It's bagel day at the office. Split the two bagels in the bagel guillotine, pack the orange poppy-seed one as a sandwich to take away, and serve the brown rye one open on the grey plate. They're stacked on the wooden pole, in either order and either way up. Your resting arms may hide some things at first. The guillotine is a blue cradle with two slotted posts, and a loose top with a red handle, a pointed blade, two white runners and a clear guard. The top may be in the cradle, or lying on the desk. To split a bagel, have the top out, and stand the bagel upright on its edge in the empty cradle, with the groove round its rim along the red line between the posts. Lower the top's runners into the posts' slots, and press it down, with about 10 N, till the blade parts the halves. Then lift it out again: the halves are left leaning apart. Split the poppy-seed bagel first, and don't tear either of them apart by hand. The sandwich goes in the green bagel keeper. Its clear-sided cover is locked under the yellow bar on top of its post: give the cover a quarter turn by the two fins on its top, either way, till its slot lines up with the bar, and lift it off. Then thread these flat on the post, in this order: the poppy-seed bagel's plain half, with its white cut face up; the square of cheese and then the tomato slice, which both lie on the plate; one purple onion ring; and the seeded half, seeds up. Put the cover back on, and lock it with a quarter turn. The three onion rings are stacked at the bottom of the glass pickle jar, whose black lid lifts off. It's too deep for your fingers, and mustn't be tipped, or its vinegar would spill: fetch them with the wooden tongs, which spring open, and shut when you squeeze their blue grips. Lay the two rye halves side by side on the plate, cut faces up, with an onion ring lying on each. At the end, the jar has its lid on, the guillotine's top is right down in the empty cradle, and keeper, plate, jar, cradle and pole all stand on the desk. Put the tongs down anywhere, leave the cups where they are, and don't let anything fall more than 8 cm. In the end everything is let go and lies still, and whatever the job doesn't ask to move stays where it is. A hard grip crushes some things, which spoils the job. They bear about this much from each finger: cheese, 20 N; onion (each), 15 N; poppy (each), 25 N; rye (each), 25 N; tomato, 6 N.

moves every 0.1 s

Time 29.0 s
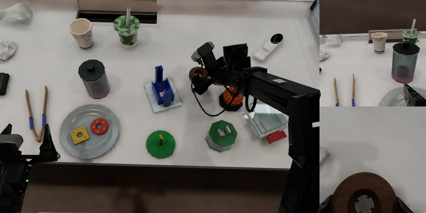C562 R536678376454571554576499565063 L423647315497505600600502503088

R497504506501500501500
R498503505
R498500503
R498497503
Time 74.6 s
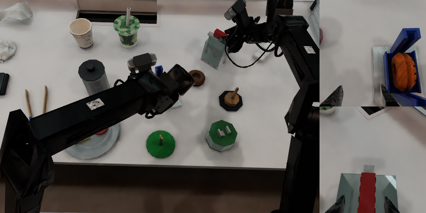C562 R554658401438561550562500578041 L493663350479576562595500532040

R496504507
R499503505
R501502503
R502500503
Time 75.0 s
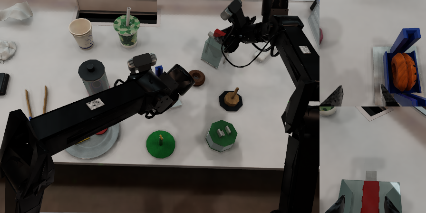C562 R552659402438560549562500579041 L493663350479576562595500532040

R503501502
R503501502
R503501502
R502501501
hold
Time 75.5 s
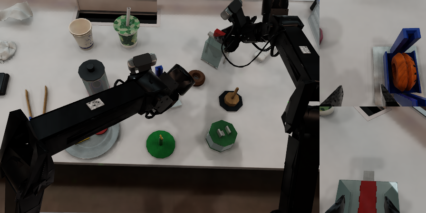C562 R552659403438561550563499578041 L493663350479576562595500532040

hold
hold
hold
hold
R500499500500500500466 L493497498497501497486
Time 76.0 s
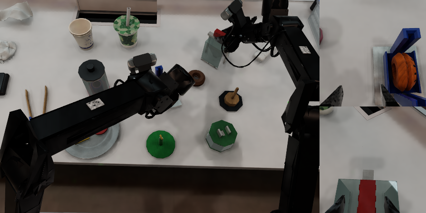C562 R552660403439561550563499578034 L493663350479576562595500532037

R500499500500500500466 L487493496494502494486
R500499500500500500479 L479489494490503489492
R499500500500499500491 L474489491487504486500
R500500500500499500491 L471494489485504484500
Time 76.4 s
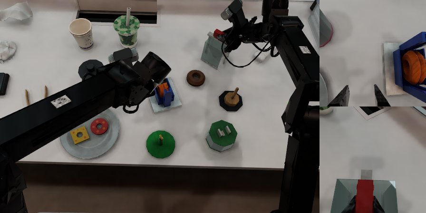C562 R553660403439561550563499578016 L483658347491584553594490531027

R500500500500499500491 L471498487485505484500
R499492499 L472505486484506484500
R499484499500500500490 L473509487485506483500
R492473494501504501490 L477512488486506484500
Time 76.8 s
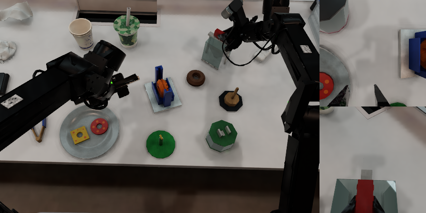C562 R553658402440563550564501577016 L470660343510593536592478532027

R484466489502507501490 L481513490487506485500
R483465490503507501490 L488511493491505487500
R476463490505506502490 L497506495495504492500
R476469486504508502490 L504500498499503496500
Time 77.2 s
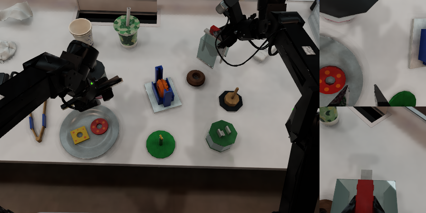C562 R546650396444563554570501571016 L464663340521594527590471532027

R477471485503509501490 L506499499500502497500
R476469486504509501490 L505499500500501497500
R475469485505509501490 L504499500
R475472484504509502490 L504499500
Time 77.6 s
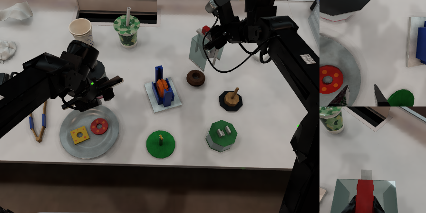C562 R538643388451564560578500563016 L465663340523594527590469531027

R474473484504509502490 L503500500
R474474484504510502490
R476475484504509502490
R475475484504509502490
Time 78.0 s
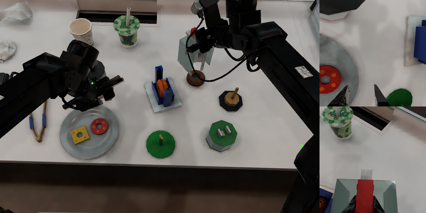C562 R528637380457564564583500555016 L466663340524593527590468530027

R473476483504510502490
R475477483504510502490
R474479482504510502490
R476482482503510502490
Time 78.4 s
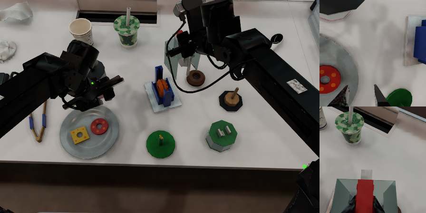C562 R517632372463563569588500547016 L466663340524593527590468530027

R480485484503511501490
R486487490503508501490
R490491493503507501490
R492494495503507502490
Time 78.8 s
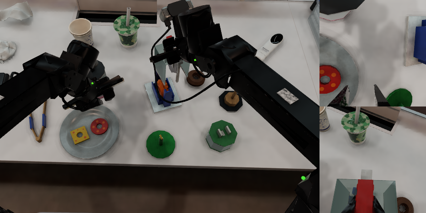C562 R511631366469563571591500540016 L466663340524593527590468530027

R493495495504507502490
R492494496504505502490
R493490499505505502490
R495489501505505502490
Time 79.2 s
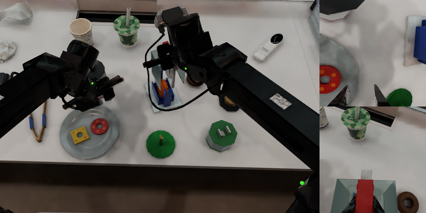C562 R508633363472564572593499536016 L466663340524593527590468530027

R496490500505505502490
R495492500504504502490
R495492500504504502490
R497490501504503502490
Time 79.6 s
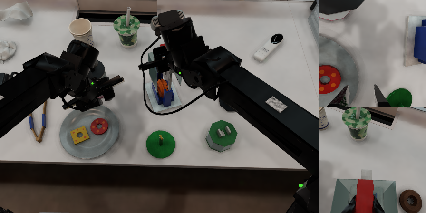C562 R506634362474564573594500534016 L466663340524593527590468530027

R499490503504503502490
R501490504504503501490
R501490504504502501490
R500490504504502501490
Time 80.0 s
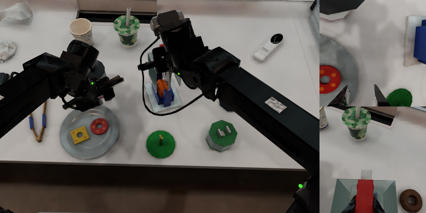C562 R506634362475563573594500533016 L466663340524593527590468530027

R500490504504502501490
R500491504504502502490
R500492503503501502490
R500495501
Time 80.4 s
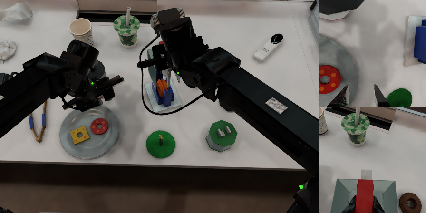C562 R506632363475561575595500532016 L466663340524593527590468530027

hold
hold
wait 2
R500502500
R500503500
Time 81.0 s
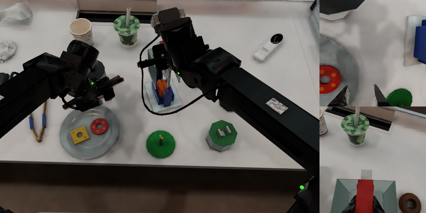C562 R506632363475560576595500532016 L466663340524593527590468530027

R500506500
R500509500
R500509500
R500509501
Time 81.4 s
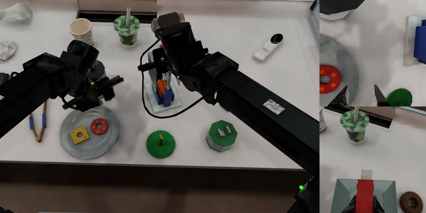C562 R506635362475561575595500532016 L466663340524593527590468530027

R499509501
R499510501
R500511501
R500509500
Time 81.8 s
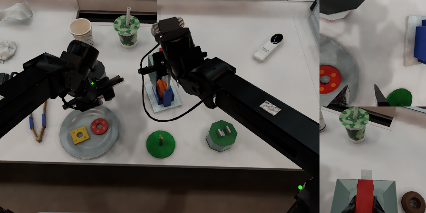C562 R506638363475560576595500532016 L466663340524593527590468530027

R499510501
R500511501
R499513501
R499514501
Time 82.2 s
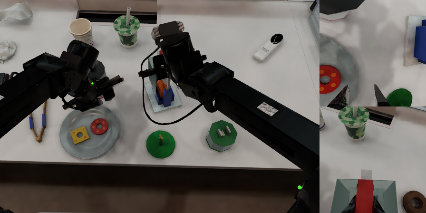C562 R506641362474560576595500532016 L466663340524593527590468530027

R499512501
R499513501
R499514501
R500515501
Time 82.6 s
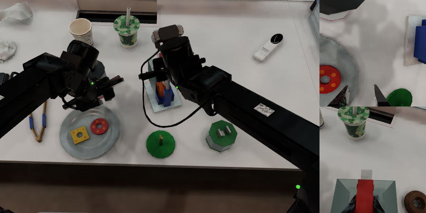C562 R506643363474559577595500532016 L466663340524593527590468530027

R500517501
R500518500
R499520499497499498490
R500522499496499498490
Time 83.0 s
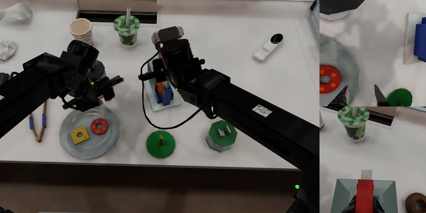C562 R506645363474557578595501531016 L466663340524593527590468530027

R500524498496499498490
R500523497496499498490
R500519497497499498490
R500517498497499498490
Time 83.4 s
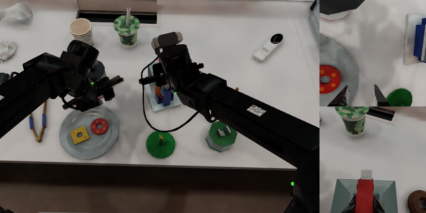C562 R506649363474558577595501531016 L466663340524593527590468530027

R500514498497499498490
R500513498497499498490
R500512498497499498490
R500511498497499498490
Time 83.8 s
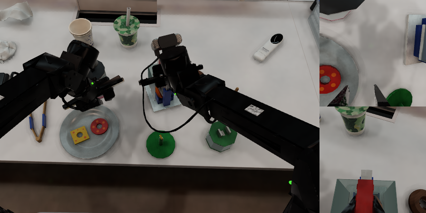C562 R506651363475559577595500531016 L466663340524593527590468530027

R501508498
R501505498
R500504498
R500503498
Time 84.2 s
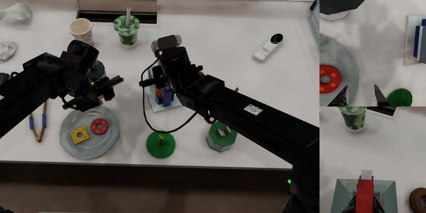C562 R506652363474560576595500532016 L466663340524593527590468530027

R500502499
hold
hold
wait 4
R500488500
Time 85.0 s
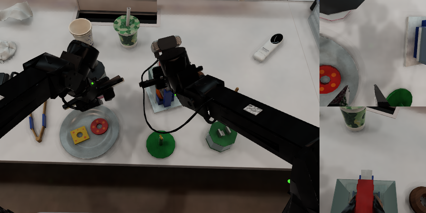C562 R506652363475561575595500532016 L466663340524593527590468530027

R501477500
R501465500
R500453501503500502490
R500461502504501502490
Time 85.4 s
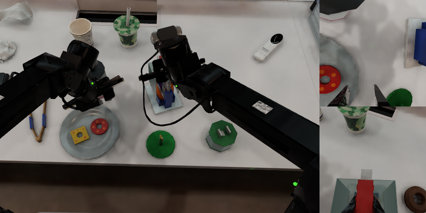C562 R506645362475563573595499533016 L466663340524593527590468530027

R500463502503501502490
R500460503503501502490
R500465503503501502490
R501479503503501502490 L511498504
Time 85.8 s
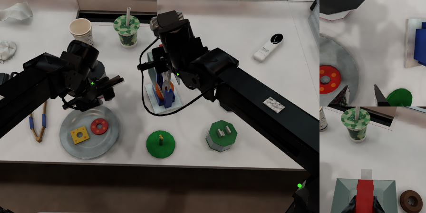C562 R506634362475563574594499533016 L466663341524593526590468530027

R502488503503501502490 L522497509
R505485506503501502490 L531494511
R506480508504500502490 L532491512
R507477510504500502490 L531490512
